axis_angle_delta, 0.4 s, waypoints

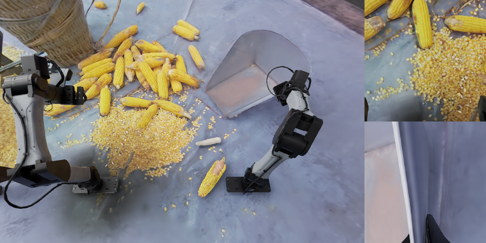R 433 -544 149, 60 -19 -78, -75 -46 -47, 3. L 278 392 322, 46 0 -89, 0 -100 0, 98. Camera -166 -32 972, 46 -1 -89, 0 -100 1

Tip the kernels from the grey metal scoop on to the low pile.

right position: -0.4 3.4 -3.0; rotation: 0.59 0.06 0.81 11.8; gripper: 0.0
left position: 0.0 0.0 0.0
